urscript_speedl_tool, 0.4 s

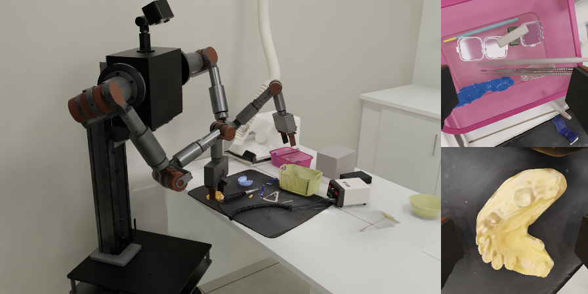R -16 840 1739, 0 100 0, -42 0 -91, 72. L 331 735 2083, 27 96 -8, 31 -16 -94, 72. Camera 870, 0 34 94, 100 0 0

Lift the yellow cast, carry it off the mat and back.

speedl(in_tool([-0.002, -0.003, 0.008, 0.00, -0.01, 0.00]), a=5) # right
rq_move(0) # right
speedl(in_tool([0.000, 0.000, 0.000, 0.00, 0.00, 0.00]), a=5) # left
rq_move(0) # left
